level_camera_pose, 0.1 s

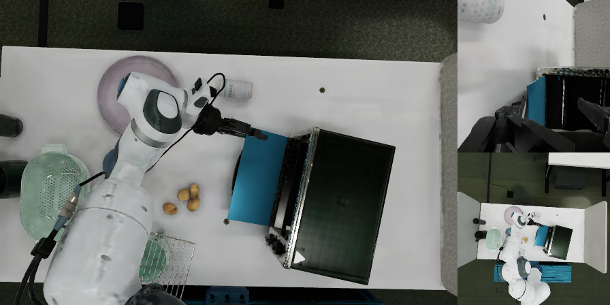R 104 824 78, 83 52 -21, 51 -85 -12, 82. Camera 935, 3 100 4, 100 -3 0
R526706270583552479551415488082

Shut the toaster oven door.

R533695267576563482561422486083
